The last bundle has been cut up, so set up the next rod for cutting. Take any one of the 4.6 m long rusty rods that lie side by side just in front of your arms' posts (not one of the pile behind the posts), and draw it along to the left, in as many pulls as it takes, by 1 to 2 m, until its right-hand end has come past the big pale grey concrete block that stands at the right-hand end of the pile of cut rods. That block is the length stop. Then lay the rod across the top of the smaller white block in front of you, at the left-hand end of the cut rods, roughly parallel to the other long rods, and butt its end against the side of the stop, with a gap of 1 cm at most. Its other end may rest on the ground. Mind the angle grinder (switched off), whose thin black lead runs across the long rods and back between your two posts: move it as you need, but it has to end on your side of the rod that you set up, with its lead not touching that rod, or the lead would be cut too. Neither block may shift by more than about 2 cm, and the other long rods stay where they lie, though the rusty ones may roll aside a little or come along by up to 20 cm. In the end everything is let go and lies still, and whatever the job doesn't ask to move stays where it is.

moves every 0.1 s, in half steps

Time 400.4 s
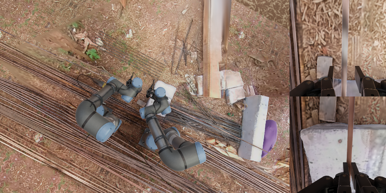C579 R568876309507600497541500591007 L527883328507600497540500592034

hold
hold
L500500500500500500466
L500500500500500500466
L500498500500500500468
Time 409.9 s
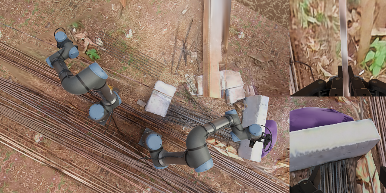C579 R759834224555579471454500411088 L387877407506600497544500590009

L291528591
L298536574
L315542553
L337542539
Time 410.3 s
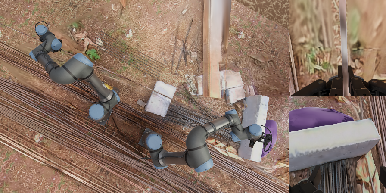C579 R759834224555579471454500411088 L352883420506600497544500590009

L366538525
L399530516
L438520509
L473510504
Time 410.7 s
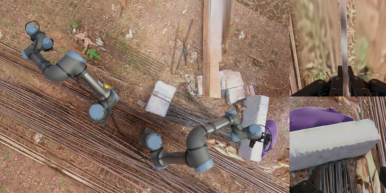C579 R759834224555579471454500411088 L335889423506600497544500590009

L492502502
hold
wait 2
L506498499
L529498495
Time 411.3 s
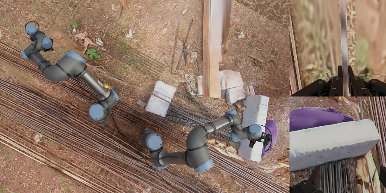C579 R759834224555579471454500411088 L335889423506600497544500590009

L563496488
L601496479
L627496469
L650500457501500502492
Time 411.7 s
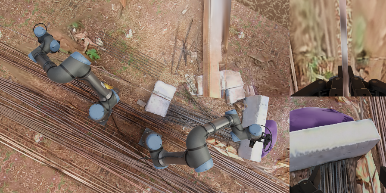C579 R759834224555579471454500411088 L353889418506600497544500590009

L663502444
L675506430
L674508419501498502492
L672512411
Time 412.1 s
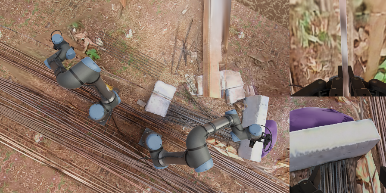C579 R759834224555579471454500411088 L383890405505600497544501590009

L659516406
L640516408
L617516419
L589512436502498499492
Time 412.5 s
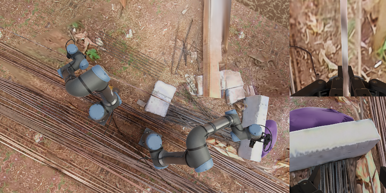C579 R759834224555579471454500411088 L407893389504600497543501590009

L557510460
L526504481
L507500497
hold
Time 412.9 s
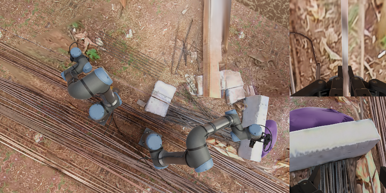C579 R759834224555579471454500411088 L412894386505600498543500590009

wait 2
L523502498
L579506494
L652512480
L711518457501500502492
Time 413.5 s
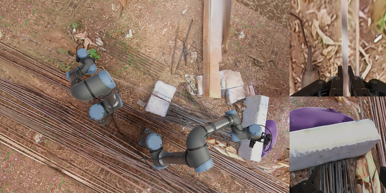C579 R759834224555579471454500411088 L429895384504600498543500590009

L736522425
L733522398
L700520385500498500492
L652518391
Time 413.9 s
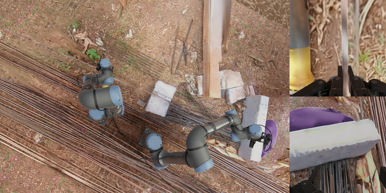C579 R759834224555579471454500411088 L468899366504600498542500591009

L594514423
L542506463
L511502490
hold
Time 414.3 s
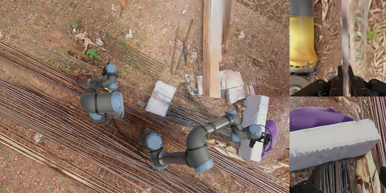C579 R759834224555579471454500411088 L476900359504600499542500591009

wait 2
L503502496
L506504495
L511506495
L513508494
L513508494
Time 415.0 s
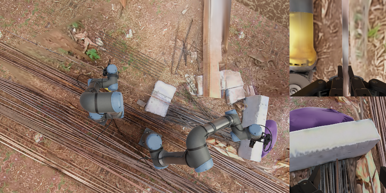C579 R759834224555579471454500411088 L478901358504600499542500591009

L512508492
L510506493
L510506493
L511504495
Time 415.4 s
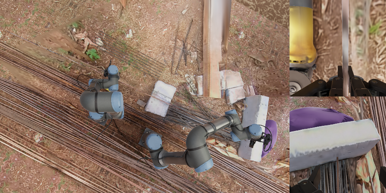C579 R759834224555579471454500411088 L480902357504600499542500591009

L511504495
L505502497
hold
L499500498500500500528
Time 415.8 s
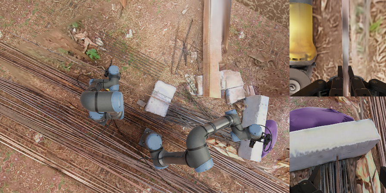C579 R759834224555579471454500411088 L481902357504600498542500591009

L499500498500500500528
L500492500500500500530
L500484500500500500519
L500474500500500500509
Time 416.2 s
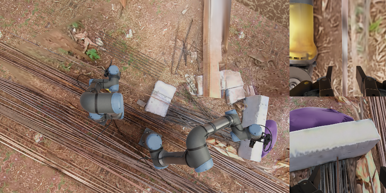C579 R759834224555579471454500411088 L481901357504600498542500591038

L500474500
L500474500500500500505
L501474502
L501472502500500500505
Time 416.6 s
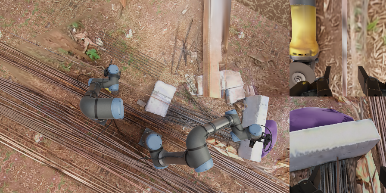C579 R759834224555579471454500411088 L481896357504600498542500591044

L501474502
L500474500
L500474500
L501474502
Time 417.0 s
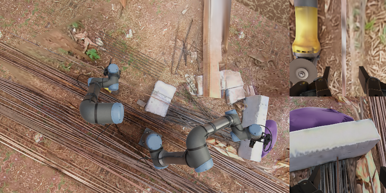C579 R759834224555579471454500411088 L481892357504600498542500591046

L501476502
L501484502
L500492500
hold
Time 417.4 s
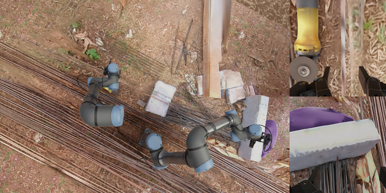C579 R759834224555579471454500411088 L481889357504600498542500591046

hold
hold
hold
hold
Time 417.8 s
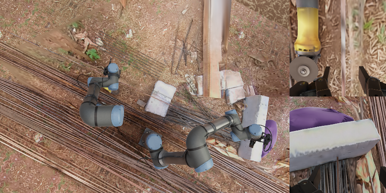C579 R759834224555579471454500411088 L481889357504600498542500591046

hold
hold
hold
hold
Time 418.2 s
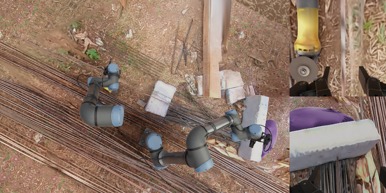C579 R759834224555579471454500411088 L481889357504600498542500591046

hold
hold
hold
hold
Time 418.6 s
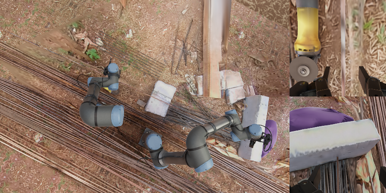C579 R759834224555579471454500411088 L481889357504600498542500591046

done
